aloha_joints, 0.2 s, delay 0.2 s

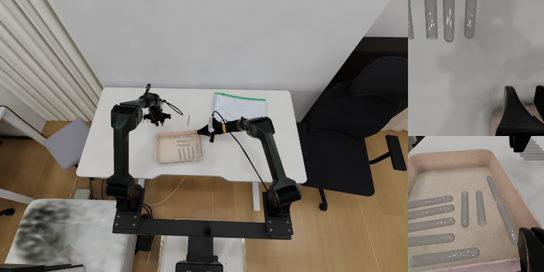R joints 17 162 -97 -85 -65 29, 392 35 54, -2 94 -35, 100 1 -1, 4. L joints -7 137 -92 3 46 -12, 433 265 61, -2 1 -100, 7 -100 -1, 20. Camera -187 -24 1106, 47 3 -88, 4 -100 -1
[-0.126, 2.394, -1.599, 0.044, 0.805, -0.203, 0.20, 0.301, 2.834, -1.688, -1.475, -1.136, 0.499, 0.04]

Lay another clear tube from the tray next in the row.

[-0.227, 2.276, -1.367, 0.071, 0.681, -0.377, 0.19, 0.304, 2.836, -1.679, -1.480, -1.111, 0.501, 0.03]
